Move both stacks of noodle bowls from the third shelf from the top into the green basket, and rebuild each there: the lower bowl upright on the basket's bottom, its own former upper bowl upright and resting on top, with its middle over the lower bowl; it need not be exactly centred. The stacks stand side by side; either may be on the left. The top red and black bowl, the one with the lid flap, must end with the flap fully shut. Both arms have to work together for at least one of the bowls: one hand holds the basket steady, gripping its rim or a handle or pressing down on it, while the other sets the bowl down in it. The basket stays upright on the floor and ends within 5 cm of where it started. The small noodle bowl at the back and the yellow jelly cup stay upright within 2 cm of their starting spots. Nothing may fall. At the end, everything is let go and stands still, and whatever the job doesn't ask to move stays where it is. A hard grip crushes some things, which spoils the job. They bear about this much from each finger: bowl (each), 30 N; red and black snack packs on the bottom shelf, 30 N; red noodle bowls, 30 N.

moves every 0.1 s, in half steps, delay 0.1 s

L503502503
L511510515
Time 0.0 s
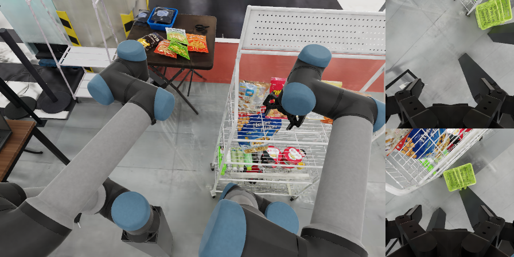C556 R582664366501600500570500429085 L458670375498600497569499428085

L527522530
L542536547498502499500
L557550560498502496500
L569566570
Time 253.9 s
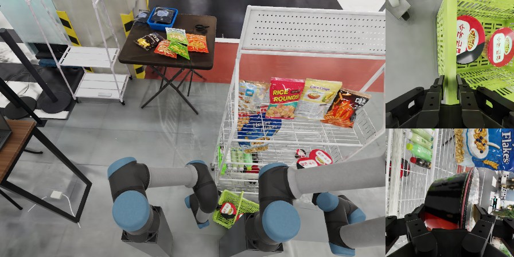C556 R660767357486552584492415551069 L553919350533593483583463458017

R500492487
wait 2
R500508500498498499490
R504524498497494500490
R510550498496488499490
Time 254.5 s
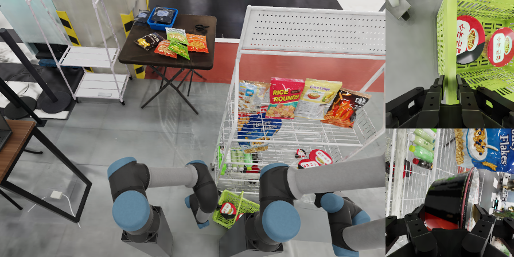C556 R660766354485553583491415552069 L553919350533593483583463458017

R514578499494482498490
R516608500493476496490
R512634502491470498490
R506658502491464498490
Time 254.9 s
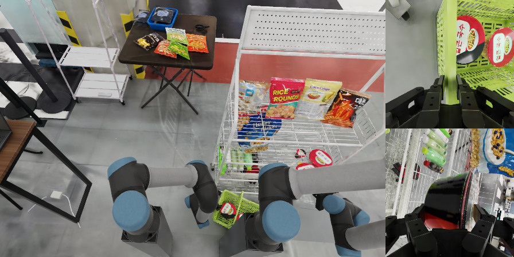C556 R663780354477557579483418554069 L553919350533593483583463458017

R496680505491460498490
R483700504493456496490
R465718505494454498490
R446730502494450498490
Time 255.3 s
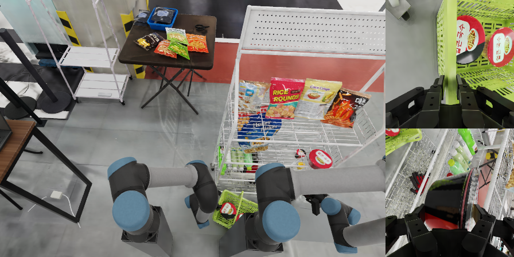C556 R662818355457562566466421551069 L553919350533593483583463458017

R425738500494448501490
R404740497494446501490
R384736490497446500490
R369728483499448502490
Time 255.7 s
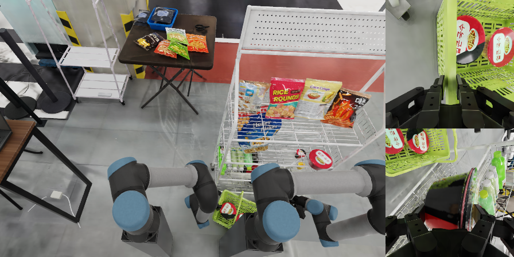C556 R648861354439564547450423539069 L553919350533593483583463458017

R355716474500448503490
R348700468501450506490
R343678461502452504490
R347656457502456507490
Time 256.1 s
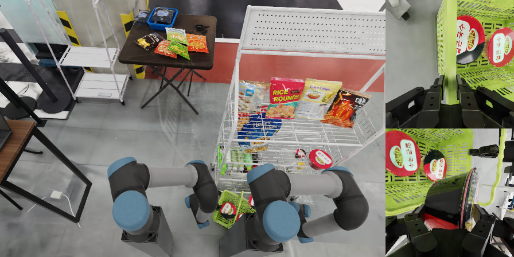C556 R626893350427563528442422524069 L553919350533593483583463458017

R356632454503462505490
R371610456502466507490
R389586458502474504490
R413560467499480504490
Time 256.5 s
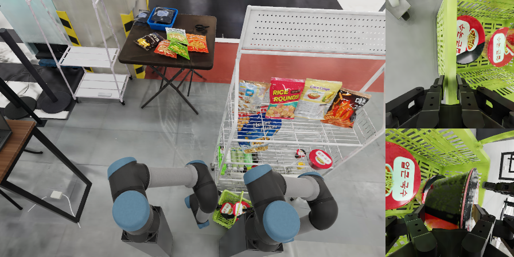C556 R602917342421560512440420509069 L553919350533593483583463458017

R444536477500488503490
R472516490500494503490
R487506494
R491502498
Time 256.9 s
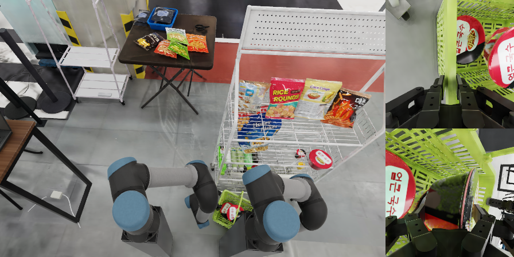C556 R594923339420559506441419504069 L553919350533593483583463458017

R491502498
R491502498
R491500498
R494500498
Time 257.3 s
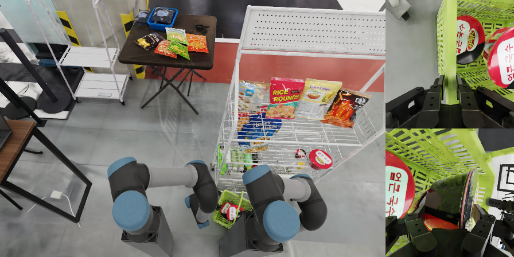C556 R593923339419559506441419504069 L553919350533593483583463458017

hold
hold
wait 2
R495506509
R492510516500502503490
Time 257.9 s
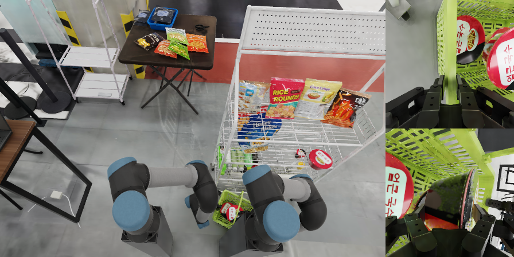C556 R593923339419559506441419504069 L553919350533593483583463458017

R487514523
R487514523500504503490
R487514523
R487514523500504503490
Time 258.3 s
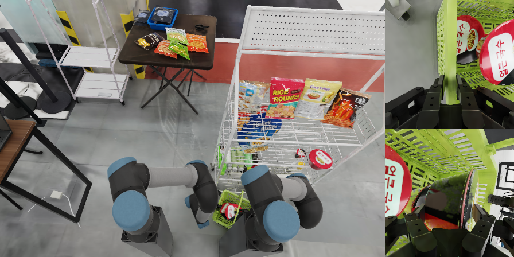C556 R591926343419558508443418505069 L553919350533593483583463458017

R485514524
R485514524500504503490
R487514523500504503490
R486514520
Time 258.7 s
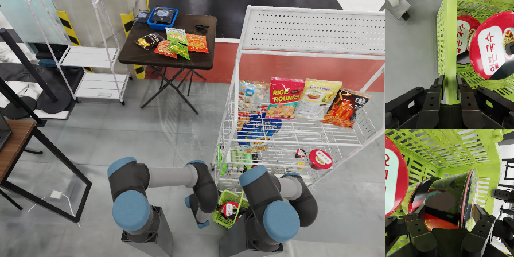C556 R588928347418556509444417506069 L553919350533593483583463458017

R491512514
R493512512500502500490
R494512511
R491514514499504502490
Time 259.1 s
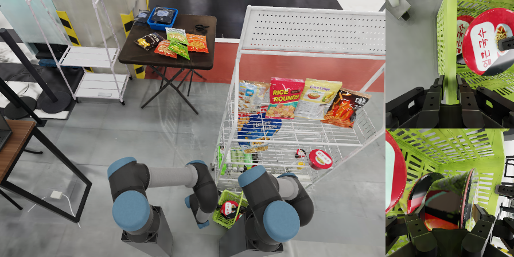C556 R587931349418556510444417507069 L553919350533593483583463458017

R495508509
R496508507
R497510503
R496512505
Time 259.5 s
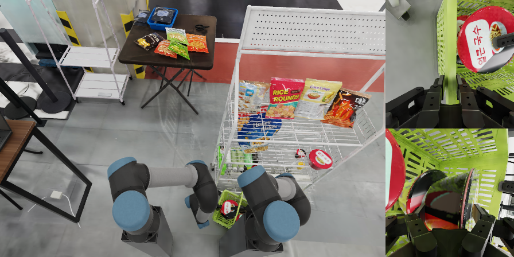C556 R586932350418556511445417508069 L553919350533593483583463458017

R497512503
R499506504502500501514
R500504503502500501505
R499500502500500500505
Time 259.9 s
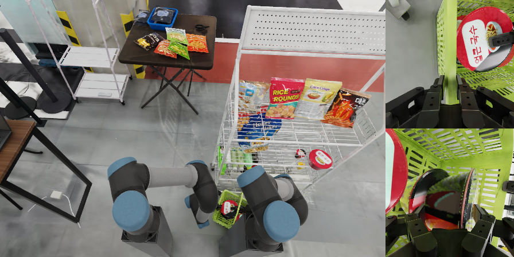C556 R586934351417555511445417507073 L553919350533593483583463458017

hold
hold
R503498503
hold
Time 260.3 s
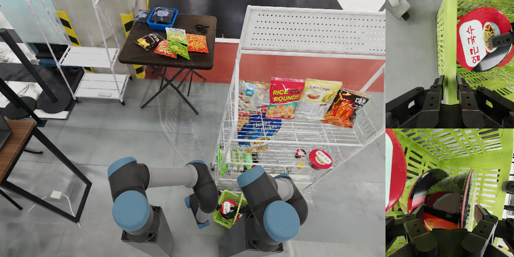C556 R585934351417555511445417508073 L553919350533593483583463458017

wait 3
R499500502
R496500502
R496500502
R497496500500500500510
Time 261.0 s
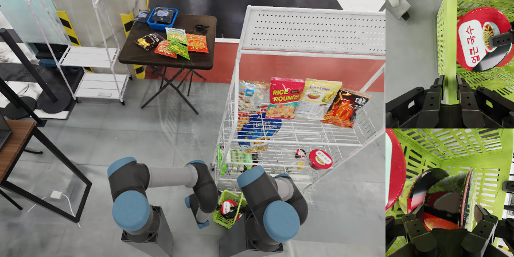C556 R585934351418556511445417508073 L553919350533593483583463458017

R498492499500500500510
R501492498500500500511
R506496499
R508498499
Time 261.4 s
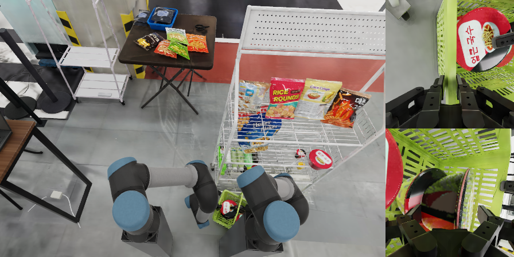C556 R585933351418555511445417508084 L553919350533593483583463458017

R508498499
R508498499
R507500498
R507500498
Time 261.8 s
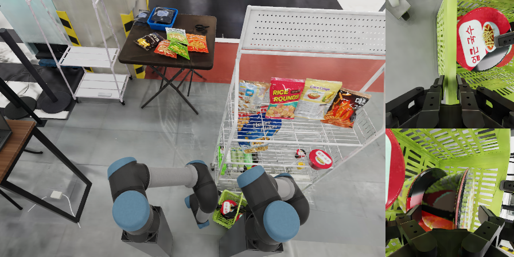C556 R586933351417555511445417508085 L553919350533593483583463458017

R507500498
R507498498
R507498498
R508498499
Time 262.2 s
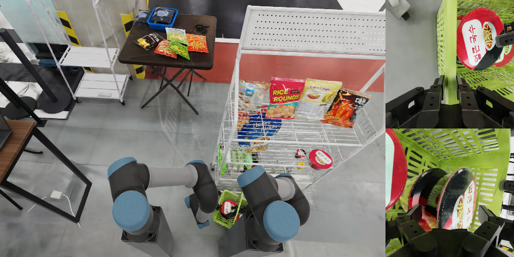C556 R587933351418555511445417508085 L553919350533593483583463458017

R506500499
R504500498
hold
hold
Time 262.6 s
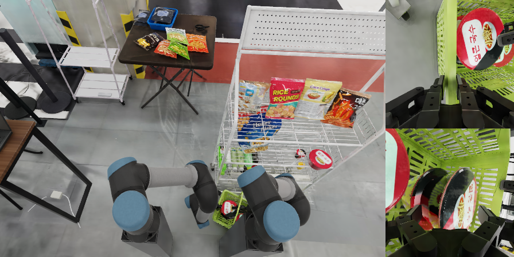C556 R588933351418556511445417508085 L553919350533593483583463458017

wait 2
R511484499500502500500
R521468499
R541444500500510500500
R553432502502516501500
R567414503500524503500
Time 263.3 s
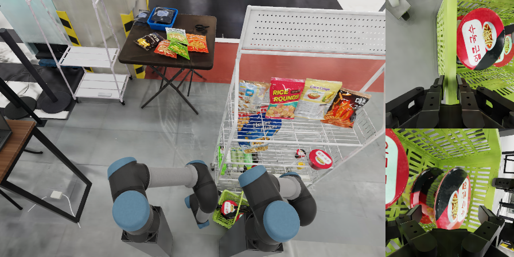C556 R592926351418555514446417509085 L553919350533593483583463458017

R572406507500526503500
R576400508500528503500
R576400508502528501500
R579400508502528501500
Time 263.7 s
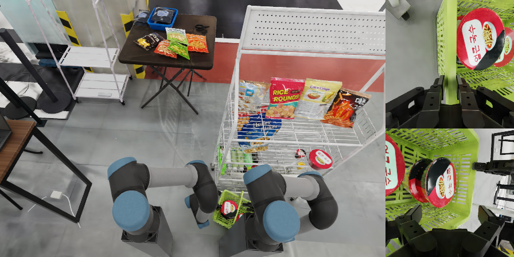C556 R605909352420554527449416518085 L553919350533593483583463458017

R579402508500528503500
R579402508500528503500
R579402508500528503500
R578400509503528503500
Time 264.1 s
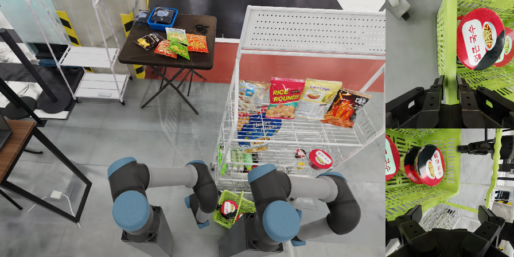C556 R621889353426552543455415527085 L553919350533593483583463458017

R578400509503530503500
R578400509503530503500
R579400508502530501500
R579400508502530501500
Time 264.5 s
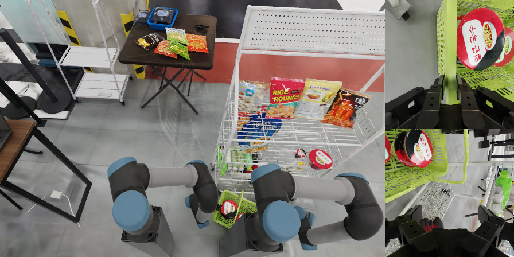C556 R633873354433551555461414532085 L553919350533593483583463458017

R578400509502530501500
R579400511503530503500
R579402511503528503500
R579400511503530503500
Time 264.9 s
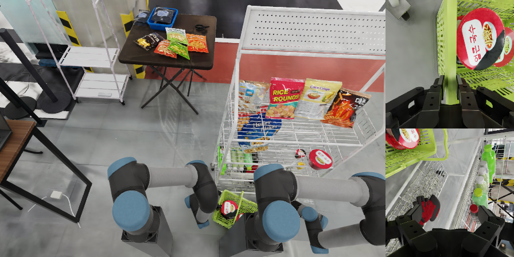C556 R649853356445549568469413538085 L553919350533593483583463458017

R579400511503530503500
R579400511503530503500
R579400511503530503500
R579400511502530501500
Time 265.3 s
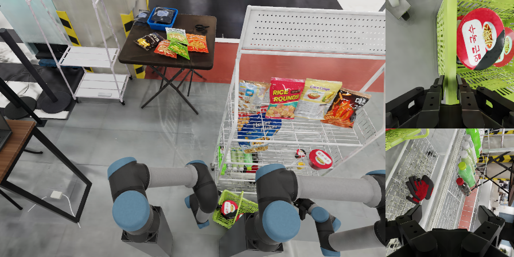C556 R661837358457547577477412541085 L553919350533593483583463458017

R579400511503530500500
R579400511503528500500
R578400512504530501500
R579400514503530503500
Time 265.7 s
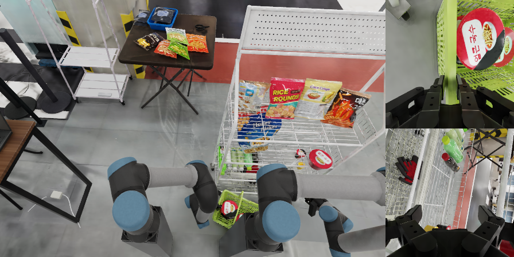C556 R676819360471546584485411543085 L553919350533593483583463458017

R578400512504530501500
R576404511504528501500
R569408510504526501500
R558426509502522501500
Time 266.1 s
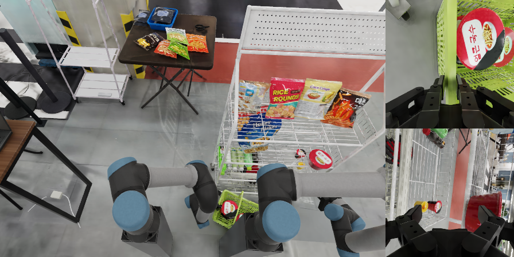C556 R690802362487543589494410543085 L553919350533593483583463458017

R546438507503518500500
R526466506501510498500
R510484503
hold
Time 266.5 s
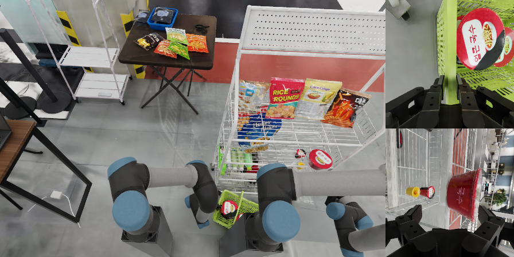C556 R697792363496542591498409542085 L553919350533593483583463458017

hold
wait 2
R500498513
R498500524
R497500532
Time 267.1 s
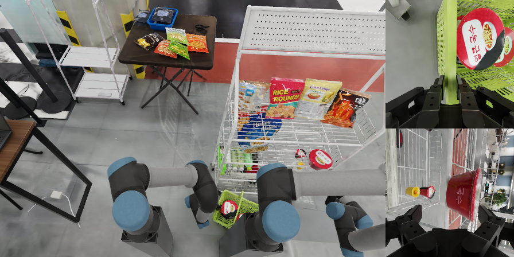C556 R697792364496542590498409542085 L553919350533593483583463458017

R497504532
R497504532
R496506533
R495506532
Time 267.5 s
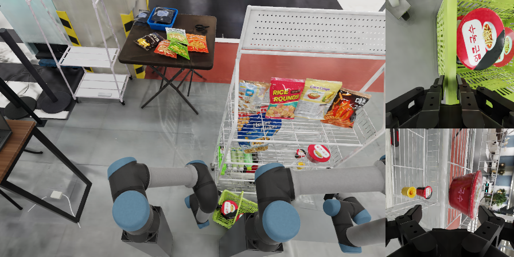C556 R697792369496543590497409542085 L553919350533593483583463458017

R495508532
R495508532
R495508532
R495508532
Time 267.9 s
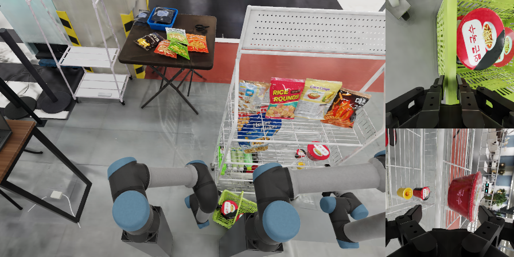C556 R697792375496543590497409542085 L553919350533593483583463458017

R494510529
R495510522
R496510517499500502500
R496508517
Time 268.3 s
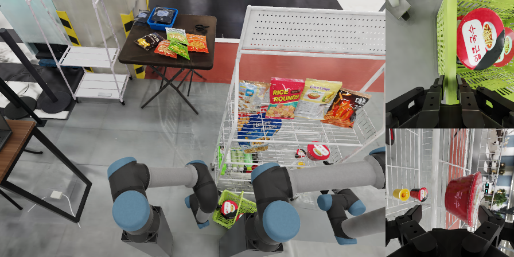C556 R697793379496543590497410542085 L553919350533593483583463458017

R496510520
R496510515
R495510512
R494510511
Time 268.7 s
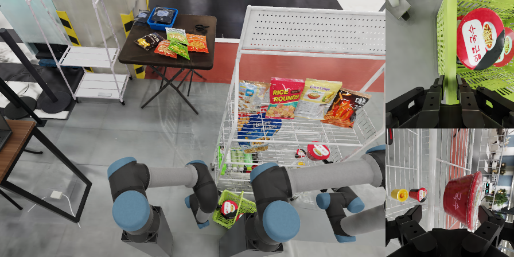C556 R697793382496543590498410543085 L553919350533593483583463458017

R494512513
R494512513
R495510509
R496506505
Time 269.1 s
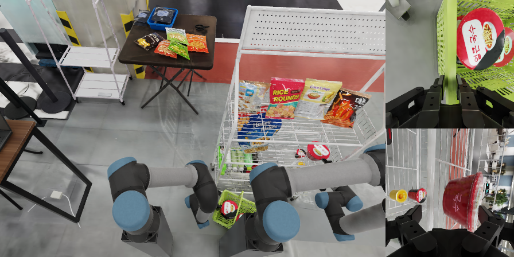C556 R697794384496543590498410543085 L553919350533593483583463458017

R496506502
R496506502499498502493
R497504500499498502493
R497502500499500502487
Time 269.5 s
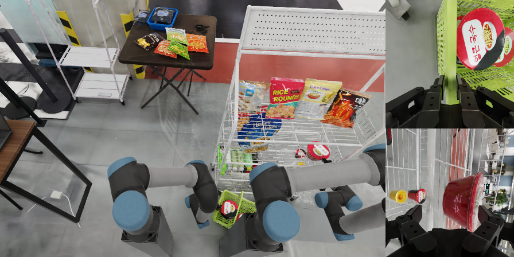C556 R696795384495543590498410543078 L553919350533593483583463458017

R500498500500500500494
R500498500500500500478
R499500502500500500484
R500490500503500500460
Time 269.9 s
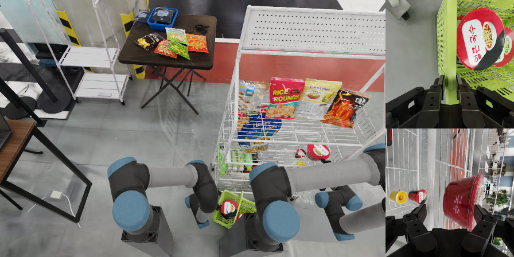C556 R696794384496543590498410543067 L553919350533593483583463458017

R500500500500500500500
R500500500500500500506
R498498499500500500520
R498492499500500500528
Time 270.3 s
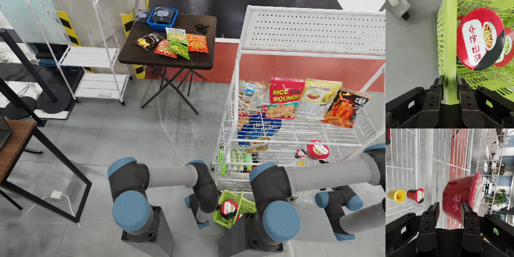C556 R696792384496542591497409542046 L553919350533593483583463458017

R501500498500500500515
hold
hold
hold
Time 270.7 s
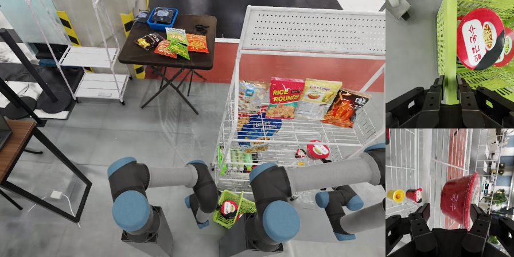C556 R697792384496542591497409542062 L553919350533593483583463458017

hold
R502504501494500501469
R505506504490502500469
R506508505487502500460
R508506506487504500471
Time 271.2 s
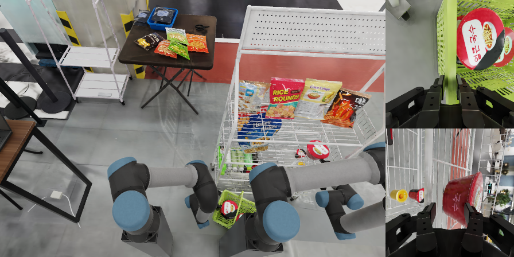C556 R697793385497546589498411546037 L553919350533593483583463458017

R507510514484502500472
R508512519484504500482
R508512519484502500488
R507510516487502500500
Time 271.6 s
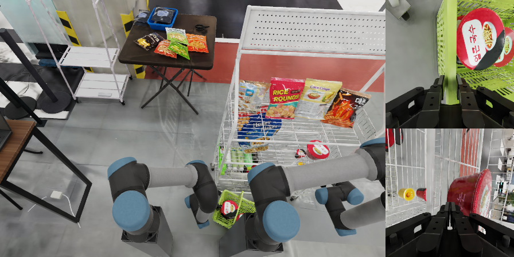C556 R698796387499555584499416555002 L553919350533593483583463458017

R504506514493500499500
R501500514
R500498513
R500500513
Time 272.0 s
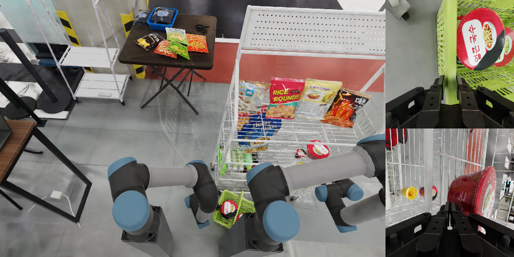C556 R699796389499557582499418557002 L553919350533593483583463458017

R500500516
R499502517
R497502523
R497504523
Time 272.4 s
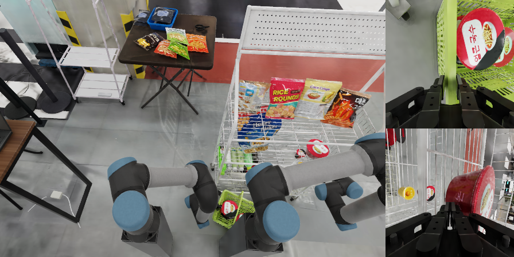C556 R699796392499557582499418557002 L553919350533593483583463458017

R496502527
R497504529
R497504523
R496504520
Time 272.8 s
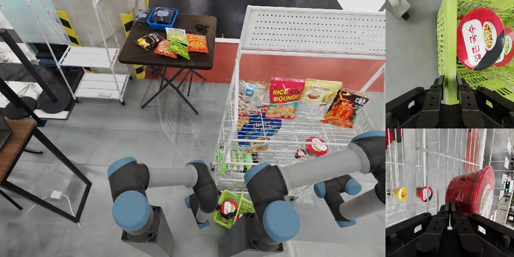C556 R699796397499557582499418557002 L553919350533593483583463458017

R496504520
R496504520
R496504520
R496504517
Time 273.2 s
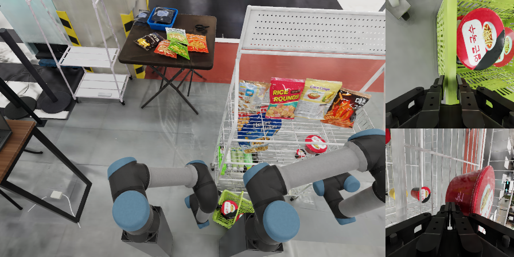C556 R699796399499557582499418557002 L553919350533593483583463458017

R496504520
R496504515
R497504513
R497504513
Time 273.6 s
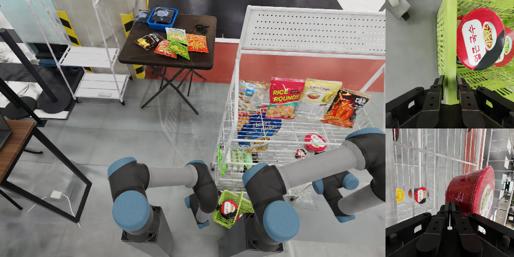C556 R699796402499557582499418557002 L553919350533593483583463458017

R497504513
R496504515
R495504512
R497504510
